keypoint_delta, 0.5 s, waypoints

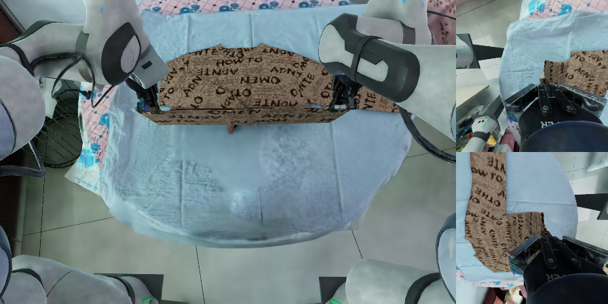R 248 700 469, -11 99 -6, 3 -5 -100, 9. L -219 690 468, 1 100 -5, 3 5 100, 9. Camera 933, -4 90 44, 100 4 0

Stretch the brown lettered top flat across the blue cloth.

R493544461508501479510500496 L499546460502500477503499495
